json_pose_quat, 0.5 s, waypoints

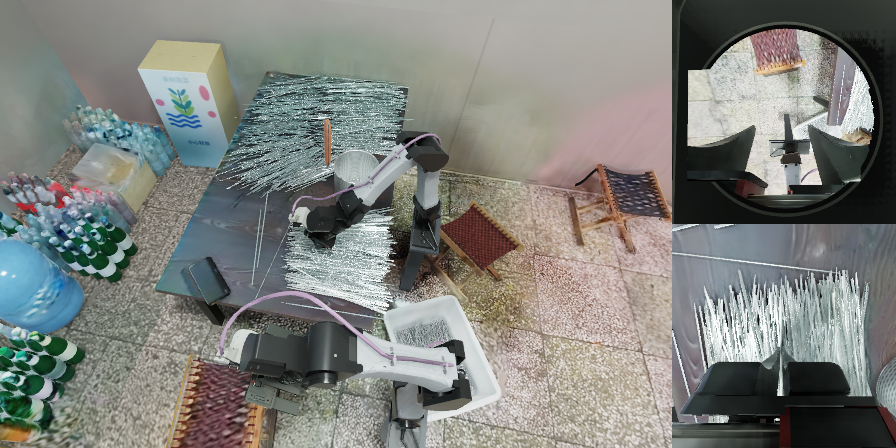R 344 -120 534, 60 0 -80, 1 -100 0, 2. L 281 348 805, 49 -2 -87, -1 -100 2, 87. Camera 148 500 1594, 12 -56 -82, -98 -21 0
{"right": {"position": [0.344, -0.120, 0.534], "rotation": [0.000, -0.948, -0.004, -0.318], "gripper": 0.002}, "left": {"position": [0.281, 0.348, 0.805], "rotation": [0.011, 0.968, -0.002, 0.251], "gripper": 0.087}}

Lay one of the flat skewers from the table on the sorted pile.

{"right": {"position": [0.343, -0.121, 0.533], "rotation": [-0.004, -0.948, -0.004, -0.318], "gripper": 0.015}, "left": {"position": [0.281, 0.348, 0.806], "rotation": [0.011, 0.968, -0.002, 0.252]}}
